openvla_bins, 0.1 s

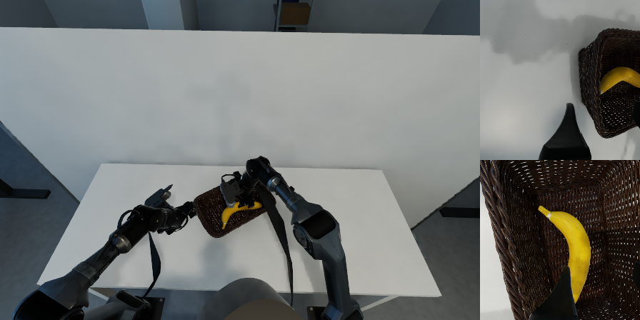R -11 146 904, -30 56 77, -41 -81 42, 62. L -186 203 809, 25 28 93, 79 -61 -3, 65. Camera 902, 1 -66 -76

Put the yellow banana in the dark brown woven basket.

127 128 128 127 128 128 159 128 128 128 128 128 128 169
